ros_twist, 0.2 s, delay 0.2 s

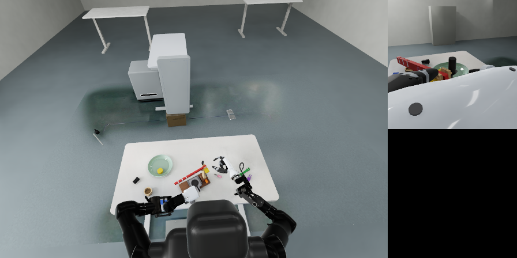R 489 -104 248, 34 94 -1, 94 -34 1, 39, tips -27 113 187, -32 175 207, -38 125 157, -59 130 148, -79 136 140. L 330 50 54, 0 0 -100, 49 -87 0, 29, tips 10 116 196, 12 179 203, 23 127 151, 45 133 146, 66 138 140. Camera -45 34 1238, 65 -2 -76, -5 -100 -2

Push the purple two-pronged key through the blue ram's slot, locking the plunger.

right_twist: {linear: {x: -0.001, y: 0.002, z: 0.001}, angular: {x: 0.00, y: 0.00, z: 0.00}}
right_gripper: {position: 0.044}
right_thumb: {thumb_x: 0.000, thumb_y: 0.000, thumb_z: 0.000}
right_index: {index_x: 0.000, index_y: 0.000, index_z: 0.000}
right_middle: {middle_x: 0.000, middle_y: 0.000, middle_z: 0.000}
right_ring: {ring_x: 0.000, ring_y: 0.000, ring_z: 0.000}
right_little: {little_x: 0.000, little_y: 0.000, little_z: 0.000}
left_twist: {linear: {x: -0.001, y: 0.000, z: 0.019}, angular: {x: 0.00, y: 0.00, z: 0.00}}
left_gripper: {position: 0.034}
left_thumb: {thumb_x: 0.000, thumb_y: 0.000, thumb_z: 0.000}
left_index: {index_x: 0.000, index_y: 0.000, index_z: 0.000}
left_middle: {middle_x: 0.000, middle_y: 0.000, middle_z: 0.000}
left_ring: {ring_x: 0.000, ring_y: 0.000, ring_z: 0.000}
left_little: {little_x: 0.000, little_y: 0.000, little_z: 0.000}
